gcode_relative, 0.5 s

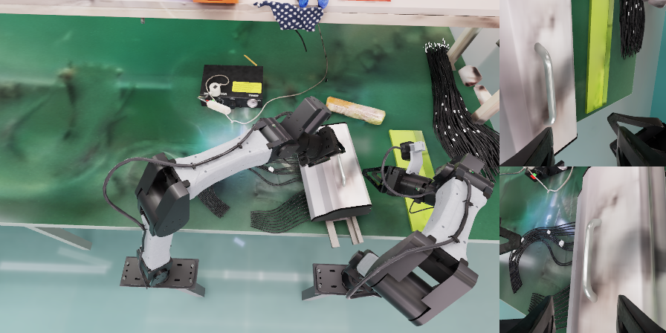R 242 -296 199, 58 59 -56, 24 -78 -58, 43. L 286 -194 221, 20 -74 -64, 5 -65 76, 44. Camera -100 9 865, 47 2 -89, 4 -100 0

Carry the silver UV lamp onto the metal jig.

T1 G91 G1 X-0.2 Y-0.6 Z0.1 A0.2 B0.2 C0.0 S43.5
T2 G91 G1 X-0.3 Y-0.5 Z0.0 A-0.2 B-0.2 C-0.1 S44.2
